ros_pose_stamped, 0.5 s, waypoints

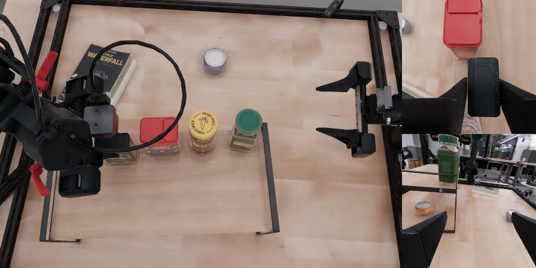R 6 -213 159, 2 99 -13, 99 0 12, 80. L -116 179 226, 7 -43 -90, -99 -13 -2, 33. Camera -270 23 751, 33 1 -94, 6 -100 1
right_pose: {position: {x: 0.0059, y: -0.2135, z: 0.1595}, orientation: {x: -0.503, y: -0.560, z: -0.498, w: 0.431}}
right_gripper: {position: 0.0798}
left_pose: {position: {x: -0.1164, y: 0.1785, z: 0.2259}, orientation: {x: 0.730, y: -0.645, z: 0.174, w: 0.143}}
left_gripper: {position: 0.0328}

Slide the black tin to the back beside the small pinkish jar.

right_pose: {position: {x: 0.0060, y: -0.2135, z: 0.1593}, orientation: {x: -0.504, y: -0.560, z: -0.498, w: 0.430}}
left_pose: {position: {x: -0.0979, y: 0.1790, z: 0.2214}, orientation: {x: 0.727, y: -0.649, z: 0.174, w: 0.143}}
left_gripper: {position: 0.0171}
